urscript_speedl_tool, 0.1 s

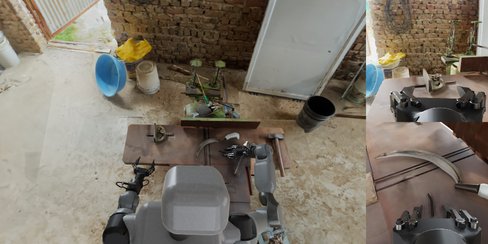R 310 1340 623, -60 74 31, 46 0 89, 43. L -204 1198 512, 18 26 95, 98 -1 -18, 89. Camera 1350, 1 84 55, 100 -1 0

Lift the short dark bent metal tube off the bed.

speedl(in_tool([0.004, -0.001, 0.000, 0.00, 0.00, 0.00]), a=5) # right
rq_move(134) # right
speedl(in_tool([0.000, 0.000, 0.000, 0.00, 0.00, 0.00]), a=5) # left
rq_move(0) # left
